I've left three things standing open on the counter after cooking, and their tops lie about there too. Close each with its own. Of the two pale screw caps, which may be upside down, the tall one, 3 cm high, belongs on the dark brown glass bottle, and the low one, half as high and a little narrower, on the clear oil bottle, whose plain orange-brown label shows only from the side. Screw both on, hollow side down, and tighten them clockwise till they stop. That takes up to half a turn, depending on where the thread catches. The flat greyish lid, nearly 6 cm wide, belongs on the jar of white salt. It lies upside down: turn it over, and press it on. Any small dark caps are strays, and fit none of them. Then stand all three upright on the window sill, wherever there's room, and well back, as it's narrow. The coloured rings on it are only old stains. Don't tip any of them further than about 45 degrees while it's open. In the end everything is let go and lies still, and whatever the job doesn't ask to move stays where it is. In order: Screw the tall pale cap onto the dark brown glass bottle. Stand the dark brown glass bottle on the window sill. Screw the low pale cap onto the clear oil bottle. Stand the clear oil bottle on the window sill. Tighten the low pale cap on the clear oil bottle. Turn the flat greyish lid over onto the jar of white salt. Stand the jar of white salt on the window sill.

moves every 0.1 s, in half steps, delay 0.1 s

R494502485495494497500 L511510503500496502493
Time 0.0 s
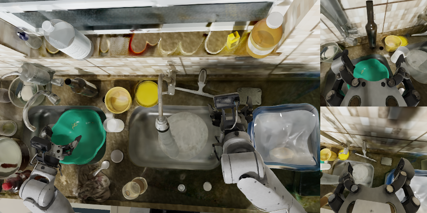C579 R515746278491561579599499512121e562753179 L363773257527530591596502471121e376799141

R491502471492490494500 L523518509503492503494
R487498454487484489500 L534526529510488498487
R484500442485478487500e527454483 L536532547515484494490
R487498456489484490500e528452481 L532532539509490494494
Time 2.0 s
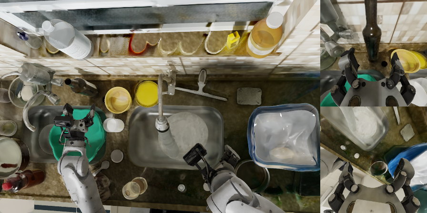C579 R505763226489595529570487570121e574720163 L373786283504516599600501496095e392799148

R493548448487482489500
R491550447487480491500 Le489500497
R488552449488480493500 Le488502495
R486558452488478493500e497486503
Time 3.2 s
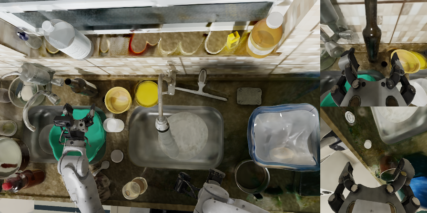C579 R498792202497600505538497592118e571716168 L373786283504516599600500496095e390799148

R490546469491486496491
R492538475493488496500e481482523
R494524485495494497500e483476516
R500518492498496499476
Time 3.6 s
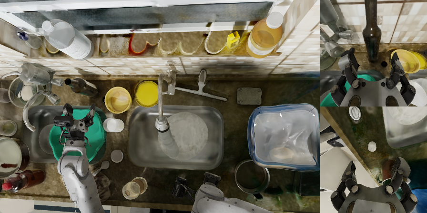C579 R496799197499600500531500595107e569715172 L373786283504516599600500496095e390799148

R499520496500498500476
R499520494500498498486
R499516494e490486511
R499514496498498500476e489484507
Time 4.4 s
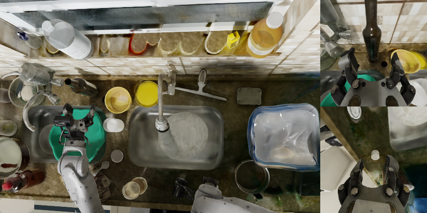C579 R496806196500600500529500596060e566713175 L373786283504516599600500496095e390799148

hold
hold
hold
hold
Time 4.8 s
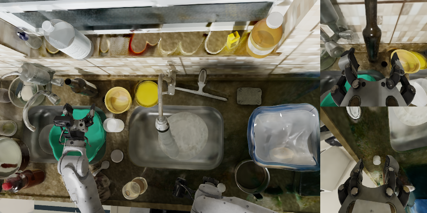C579 R496806196500600500529500596060e566713175 L373786283504516599600500496095e390799148

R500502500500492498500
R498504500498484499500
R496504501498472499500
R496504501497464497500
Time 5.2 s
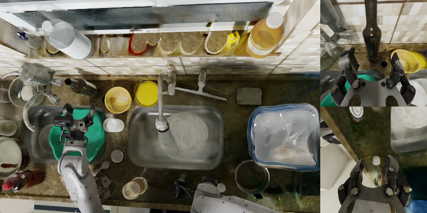C579 R496807196500600499520501598060e565712177 L373786283504516599600500496095e390799148

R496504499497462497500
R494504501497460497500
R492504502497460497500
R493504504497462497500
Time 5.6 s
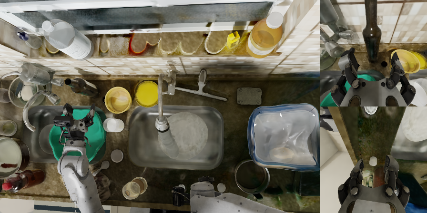C579 R495808196504600497491504600060e562711180 L373786283504516599600500496095e390799148

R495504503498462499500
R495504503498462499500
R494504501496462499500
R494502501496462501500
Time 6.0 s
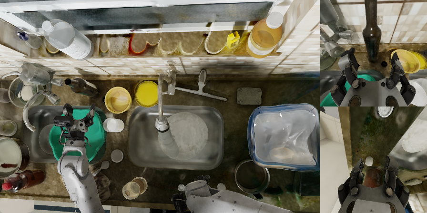C579 R494809196506600495463506593060e559711183 L373786283504516599600500496095e390799148

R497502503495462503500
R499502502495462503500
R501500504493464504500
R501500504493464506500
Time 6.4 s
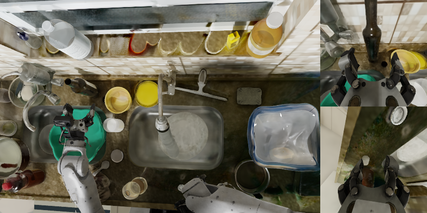C579 R494809196506600493438510578060e559712183 L373786283504516599600500496095e390799148

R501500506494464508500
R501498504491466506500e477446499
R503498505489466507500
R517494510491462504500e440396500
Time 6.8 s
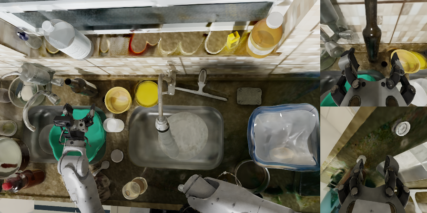C579 R493810196502599487419509558060e558710183 L373786283504516599600500496095e390799148

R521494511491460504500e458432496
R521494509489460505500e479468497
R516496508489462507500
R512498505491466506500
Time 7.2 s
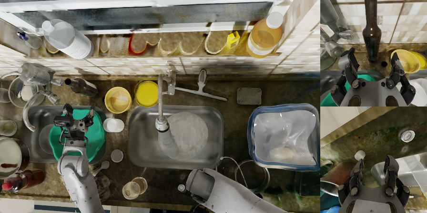C579 R496809197502598480405508531060e550697183 L373786283504516599600500496095e390799148

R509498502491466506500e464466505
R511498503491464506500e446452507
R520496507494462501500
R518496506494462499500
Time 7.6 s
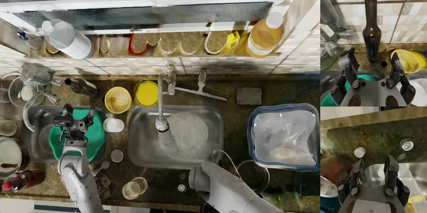C579 R498808198502597474400503504060e545693184 L373786283504516599600500496095e390799148

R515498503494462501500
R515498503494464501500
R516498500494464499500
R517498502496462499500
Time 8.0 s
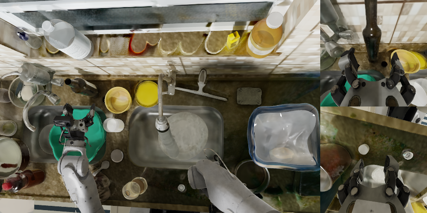C579 R501808198509595470403501476060e540690186 L373786283504516599600500496095e390799148

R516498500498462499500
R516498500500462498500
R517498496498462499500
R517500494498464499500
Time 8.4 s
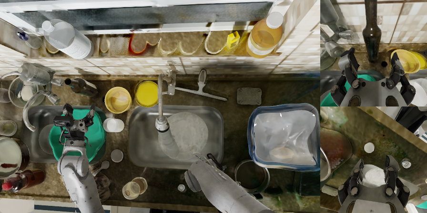C579 R504808198517595473414501450060e536688186 L373786283504516599600500496095e390799148

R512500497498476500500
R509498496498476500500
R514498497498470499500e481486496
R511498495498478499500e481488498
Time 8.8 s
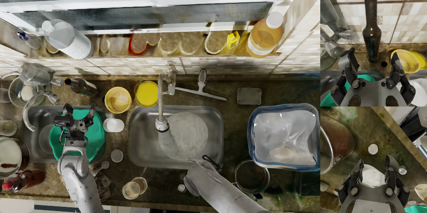C579 R507808198523594475426500433060e534687186 L373786283504516599600500496095e390799148

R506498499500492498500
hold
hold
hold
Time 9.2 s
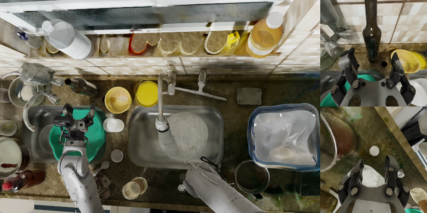C579 R508808198525594476431500428060e532686186 L373786283504516599600500496095e390799148

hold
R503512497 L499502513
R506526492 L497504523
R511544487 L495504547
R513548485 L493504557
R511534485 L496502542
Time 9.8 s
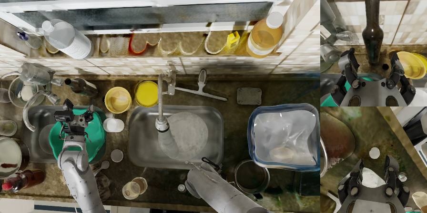C579 R509813197525594477431501428060e532688188 L372787289504516599600500496095e389798153

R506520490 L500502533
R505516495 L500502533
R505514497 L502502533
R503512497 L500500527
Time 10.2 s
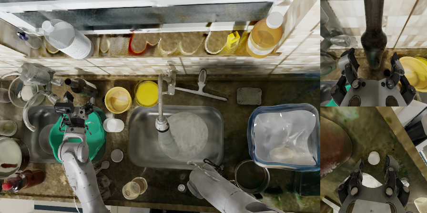C579 R510818195525594476431500428060e531691191 L372788297504516599600500496095e388797159

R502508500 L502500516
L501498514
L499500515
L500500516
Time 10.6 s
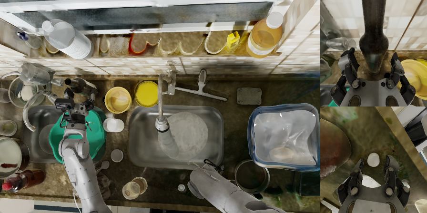C579 R510819194525594476431500428060e531692191 L372789300504516599600500496095e387796162

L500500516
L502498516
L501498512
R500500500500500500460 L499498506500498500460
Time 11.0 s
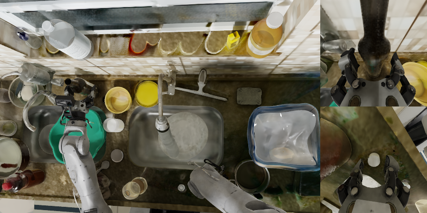C579 R511819195525594476431500428060e531692191 L372789303504516599600500496095e387795165

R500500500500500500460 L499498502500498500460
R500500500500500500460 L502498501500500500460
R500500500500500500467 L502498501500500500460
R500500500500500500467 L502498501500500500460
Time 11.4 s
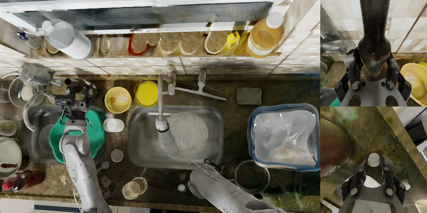C579 R511819195525594476431500428034e531692191 L371789303503516599600500497070e387795165

R500500500500500500467 L502498501500500500460
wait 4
R495482503 L500480500
R490464509 L500460500
R480434517501508504490 L511424487507506502490
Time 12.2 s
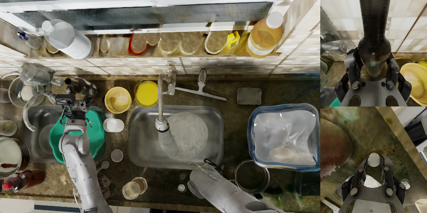C579 R510817195526594476431500428034e532691190 L372789303503518598600500497070e387795165

R477416524501520506490 L521392476512512505490
R481432525503524505490 L526404465512516507490
R486454520503524505490 L529430458513520509490
R489464513501524506490 L530444454511520510490
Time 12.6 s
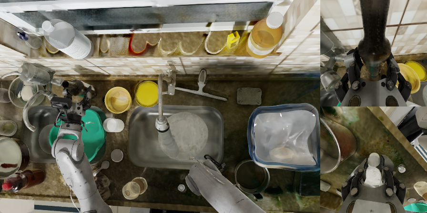C579 R507804198520594473422499438034e534684183 L377774298512514598599504487070e386795165

R492476510501516504490 L519460467508512506490
R494476510501516504490 L521458468508512506490
R492470508501522504490 L533456459508518508490
R491466513501524506490 L538444452510522508490
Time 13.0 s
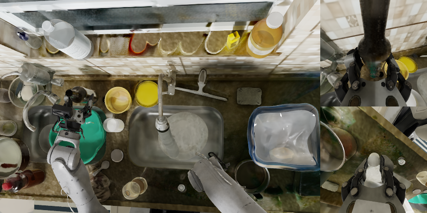C579 R506799200514595471414497449034e537683180 L383767290523511597596510476070e384796161

R494476510501516504490 L523460468507514504490
R494476510501516504490 L523466470505514505490
R494470508499522504490 L537466458503520505490
R493466512501524506490 L546454452506522507490
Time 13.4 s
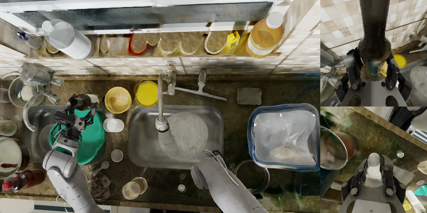C579 R504793201507595469408495462034e540682177 L390760283536510593592515463070e382797159

R494476510501516504490 L529466468505514505490
R494476508501516506490 L536474471503516503490
R492470510502522508490 L548478461499522502490
R493464514502524508490 L559470455499524502490
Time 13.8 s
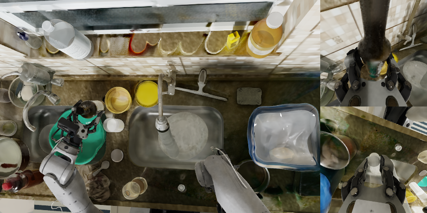C579 R503788203500595469403492475034e543681173 L398756276547512587586517451070e380797159

R494476510501516504490 L537476473500514502490
R494476510501516506490 L538480470503516503490e470496497
R490468511500520508490 L550486461503520505490e465496492
R489462515502524510490 L560488452503524505490
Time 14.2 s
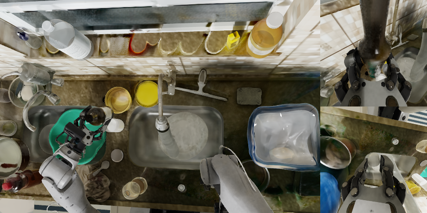C579 R502783205492595470401488489034e545680170 L408753269558514580578518440070e376796159

R492474510502516508490 L541492467501516504490
R494474510502514508490 L538496468505516503490
R491468513502520508490e509494477 L547500458507520504490
R489462515502524510490 L558502449509522504490e472498476
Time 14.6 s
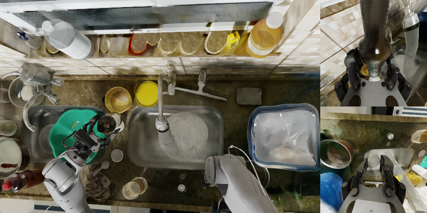C579 R500777207483595473401483502034e548680166 L417753262568515572569522431070e373796157

R495474512502516508490 L539498466507514502490e465496482
R492466516505520511490 L535504467505514505490
R484452520504530516490 L542504461507516504490
R484442527507534519490 L542502461509516502490
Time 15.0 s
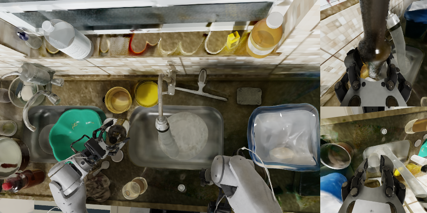C579 R498770210473594478404477517034e551680161 L426755254575515564559527424070e368796154

R484442529507534519490 L532500470506512501490e468492487
R482442529507534519490 L521498478504508501490e457488494
R482442529509534520490 L515500484503506503490
R478440526507534519490 L508496492
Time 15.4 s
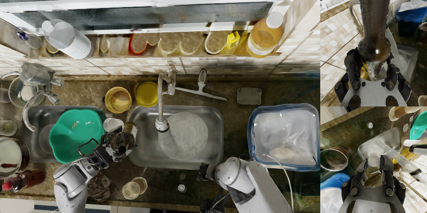C579 R494759216457590491416464540034e555680154 L432756249580515559553531421070e364795152

R473438523505532519490e493484463 L503492495
R464438523504532517490e477470464 L499492496e471488499
R466442523503534512490 L499492496e465486498
R478464510501520506490 L501498496
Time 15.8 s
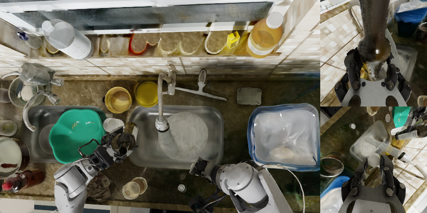C579 R488747222445583506434452558034e554678148 L433756249580515558552531421070e362794152

R473466509501516504490e458464479 L502496500
R458454512498524507490e437452476
R466460512499522502490 Le473488500
R464462513499520502490 Le471488501
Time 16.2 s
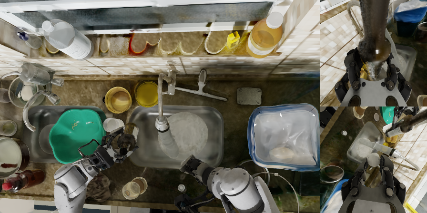C579 R481738224442580514447450569034e546671144 L433756248580514558552531420070e360793152

R454456513495524503490
R453456511494522501490e412460478
R449460510494520499490e402462479
R447462511493522498490
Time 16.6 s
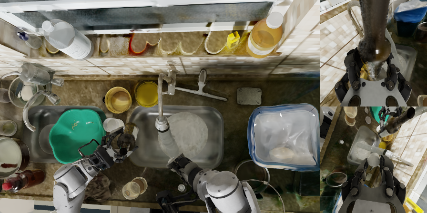C579 R471730226442579519461452579034e533665141 L433756248580514558552531420070e357792152

R445460509493522498490
R465474507496514499490 Le484492500
R465476507495512497490 Le484492500
R450468506490518500490
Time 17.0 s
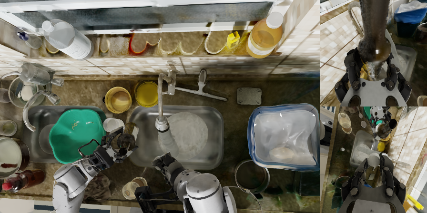C579 R462723228445580522473457586034e518661138 L433755248580514558552531421070e356791152

R440460508492520500490
R466480506495512495490
R469478493493504504490e598514548
R453464493489510507490e542510537
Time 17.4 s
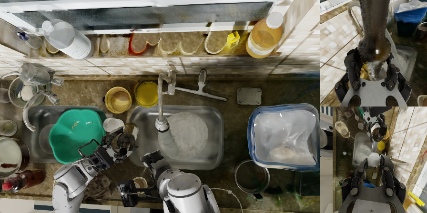C579 R455720230450583525482461590034e516661141 L433755248580514558552531420070e355791152

R440458500489514507490
R441464504492514502490
R454476505494512499490
R474488502498506499490e496502517
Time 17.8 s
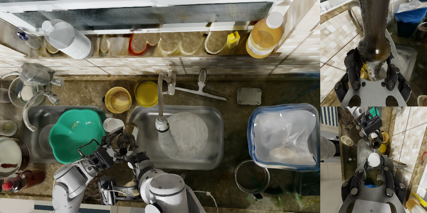C579 R445712230449583524493468594034e516661146 L433755248580514558552531420070e355791152

R479502505498504499490e513506528
R472504505495504503490 Le489494498
R474506504495506503490 Le489494498
R479506505e511506526
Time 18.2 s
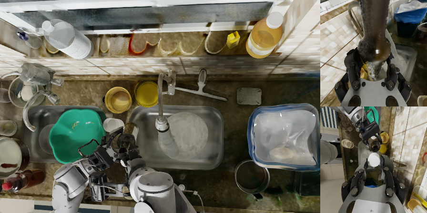C579 R440712231451584524497471595034e515662150 L433755248580514558552531421070e354790152

R483506504498504500490e523510534
R482502500
R482502500497502503490
R484502504
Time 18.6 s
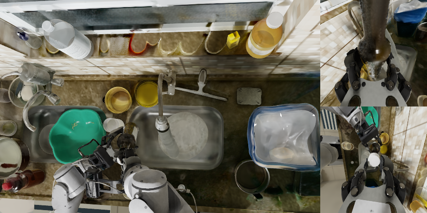C579 R437714233451584524500472596034e516663155 L433755248580514558552531420070e354790152

R486504503498502500490e515510529
R492500500e521510526
R493496496
R498496499
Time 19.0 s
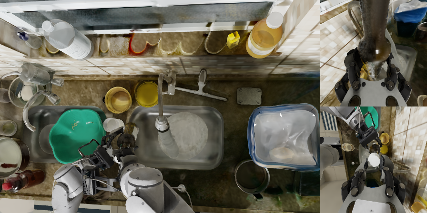C579 R435715233452584524501473596034e517664158 L433755248580514558552531420070e354790152

R498496499
R498496499
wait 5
R499510504
R498522511
R497536511
R497540511e516514531
